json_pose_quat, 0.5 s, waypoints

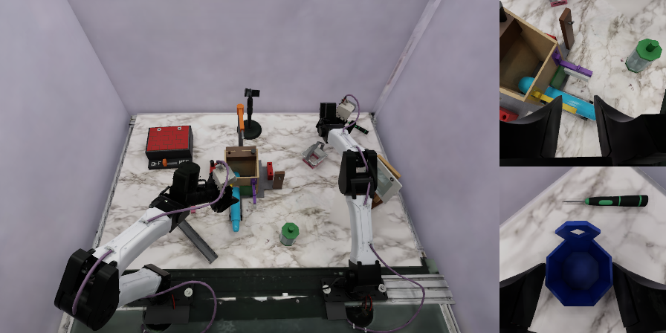R 650 -366 38, 64 -58 -50, -67 -74 0, 86. L 265 78 166, 40 -83 -39, -90 -43 0, 41. Camera -158 45 954, 56 -2 -83, -2 -100 2
{"right": {"position": [0.650, -0.366, 0.038], "rotation": [0.180, 0.808, -0.312, 0.466], "gripper": 0.086}, "left": {"position": [0.265, 0.078, 0.166], "rotation": [0.294, 0.706, -0.444, 0.466], "gripper": 0.041}}

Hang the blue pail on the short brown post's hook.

{"right": {"position": [0.648, -0.368, 0.033], "rotation": [0.182, 0.809, -0.311, 0.465], "gripper": 0.087}, "left": {"rotation": [0.294, 0.707, -0.444, 0.465], "gripper": 0.042}}
